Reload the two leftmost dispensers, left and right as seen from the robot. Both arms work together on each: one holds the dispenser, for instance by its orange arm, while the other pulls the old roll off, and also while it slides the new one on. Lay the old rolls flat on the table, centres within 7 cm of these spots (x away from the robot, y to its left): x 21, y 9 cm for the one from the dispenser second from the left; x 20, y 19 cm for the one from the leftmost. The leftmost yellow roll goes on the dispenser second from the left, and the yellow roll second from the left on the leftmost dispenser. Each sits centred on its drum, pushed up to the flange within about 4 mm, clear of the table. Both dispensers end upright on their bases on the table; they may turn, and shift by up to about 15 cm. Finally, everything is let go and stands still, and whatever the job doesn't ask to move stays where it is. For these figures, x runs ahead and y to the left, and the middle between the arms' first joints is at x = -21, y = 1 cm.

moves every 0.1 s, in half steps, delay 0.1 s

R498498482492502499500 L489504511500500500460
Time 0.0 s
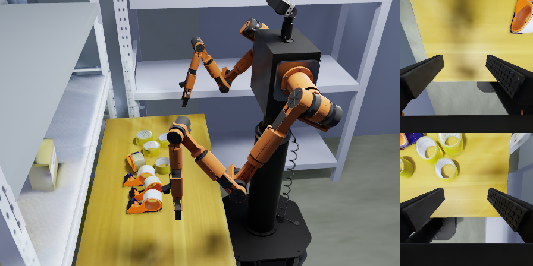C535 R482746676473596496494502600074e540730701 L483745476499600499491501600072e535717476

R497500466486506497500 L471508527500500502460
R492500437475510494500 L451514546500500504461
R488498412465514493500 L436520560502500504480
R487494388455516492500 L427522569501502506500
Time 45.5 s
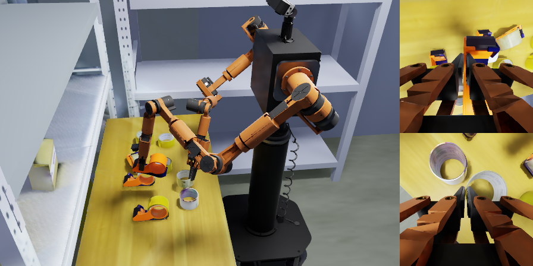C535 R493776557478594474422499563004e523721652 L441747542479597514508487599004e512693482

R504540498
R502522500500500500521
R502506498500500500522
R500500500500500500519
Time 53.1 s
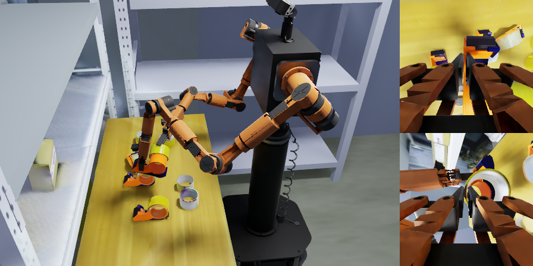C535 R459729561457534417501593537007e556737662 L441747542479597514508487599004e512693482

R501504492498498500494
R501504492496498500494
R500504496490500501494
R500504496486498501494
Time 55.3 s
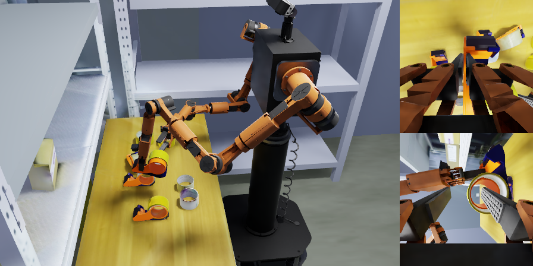C535 R459731559459513410500599514062e562738663 L440747542479597514508488599004e512693482

R512526503499506466505
R515534491498506456500
R513530487498506460500
R511526489499504466500
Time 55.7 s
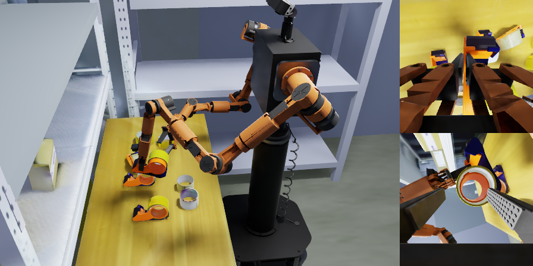C535 R461737559460522411528595511072e563738662 L440747542479597514508488599004e512693482

R506518476500502480500
R499510466499502492500
R498506462
R497506464
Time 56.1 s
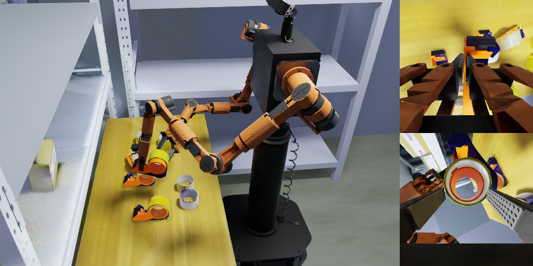C535 R462740554462527412541591510072e563737657 L440747542479597514508488599004e512693482

R499504472e486498497
R500502478e485500505
R499502490
hold
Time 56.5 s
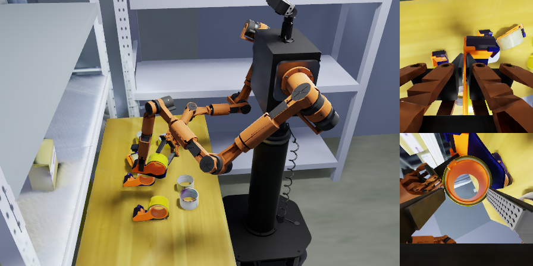C535 R462741549462527412541591510073e561737656 L440747541479597513509488599004e512693482

hold
hold
R500498516
R503496534
R506492561 L500506500498492498497
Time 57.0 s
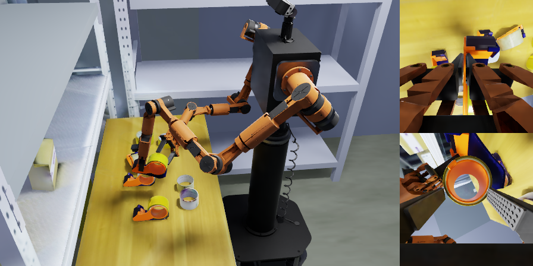C535 R462741549462527412541591510073e561737656 L440747541479597513508488599004e512693482

R508490579 L498514496496486496497
R511490597 L499526494495474491497
R512488606 L501534492491462487497
R512490604 L501544492489456485497
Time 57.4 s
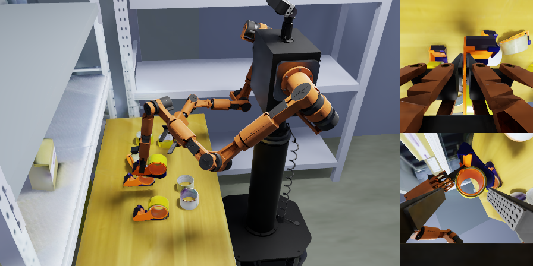C535 R464738568462527411541591510073e564739668 L441752541482598508490490599004e511693487

R513490598 L499552492487452485497
R511494573 L500572496491464489497
R507496551 L500588500495480493497
R504498524 L502592498498492496497
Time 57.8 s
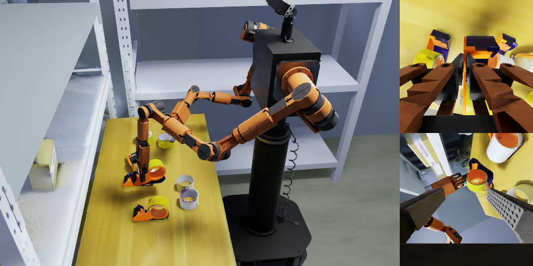C535 R466736585462527412541591510073e567740680 L441765540491600497461499592004e510692498

R501500506 L500584498
L500564500
L502546500
L500536500
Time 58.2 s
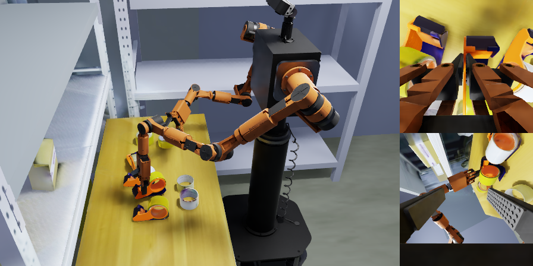C535 R466736587462527412541591510073e568740681 L441779539492600497458500591004e512695501

L500532500
L500518500498502500521
L502506500498502500521
L500500500500500500518
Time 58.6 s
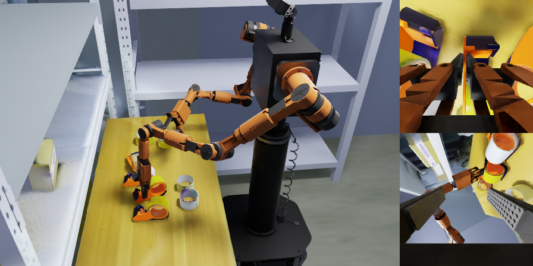C535 R466736587462527412541591510073e568740681 L441785540492600496459500591012e513695503

L500500498500500500505
hold
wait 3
L502484500
L502468500
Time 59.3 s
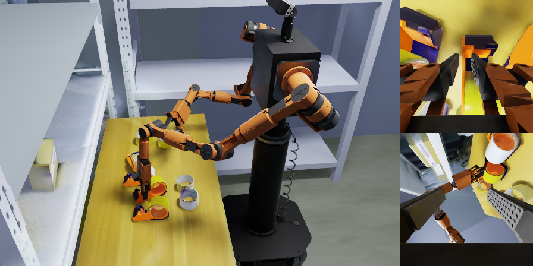C535 R466736587462527412541591510073e568740681 L441785540492600496459500591022e513695503

L504442500
L506422503
L511414493
L516414483
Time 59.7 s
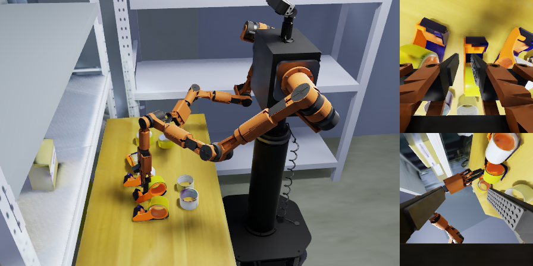C535 R466736587462527412541591510073e568740681 L442774540492600496459500591022e512694501

L524428460
L531440445
L527462448
L520478464
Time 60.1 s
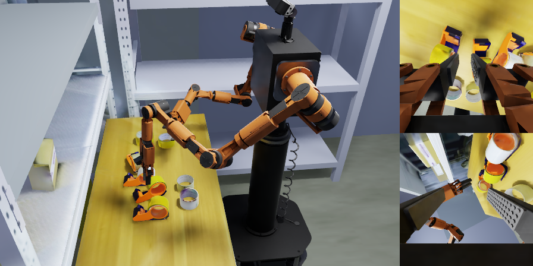C535 R466736587462527412541591510073e568740681 L447757532492600496459500591022e512695491

L510492481
L503498494
hold
hold
